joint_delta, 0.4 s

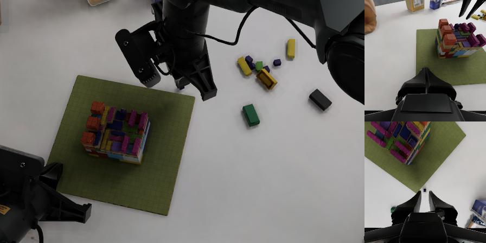R joints 44 124 -87 5 57 -77, 360 -80 42, -1 7 -100, 98 19 0, 18. L joints -32 103 -15 1 -43 2, 271 132 13, 62 -40 -68, -54 -84 0, 0. Camera 8 -3 688, 39 -9 -92, -27 -96 -2

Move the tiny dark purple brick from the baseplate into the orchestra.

R502518516502470498501 L499499499499520498500
